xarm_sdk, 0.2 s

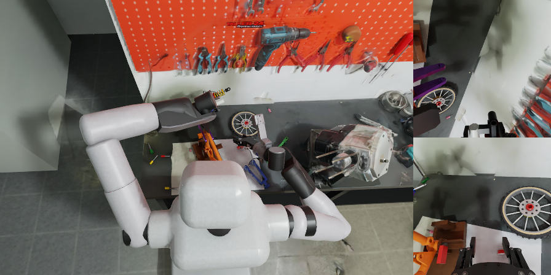R 423 -144 129, 68 38 -63, 27 -93 -26, 45. L 518 -23 287, 64 -21 -74, 75 39 53, 50. Camera -117 42 1152, 47 -3 -88, -5 -100 1
right.set_servo_cartesian([422.6, -144.3, 128.7, -157.2, -46.8, -0.8])
right.set_gripper_position(546)
left.set_servo_cartesian([518.0, -22.5, 287.3, 144.3, 23.8, 101.2])
left.set_gripper_position(608)

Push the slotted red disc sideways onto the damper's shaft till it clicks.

right.set_servo_cartesian([411.3, -154.3, 100.9, -166.2, -46.7, 6.1])
right.set_gripper_position(550)
left.set_servo_cartesian([517.9, -22.8, 287.4, 144.4, 23.8, 101.2])
left.set_gripper_position(447)
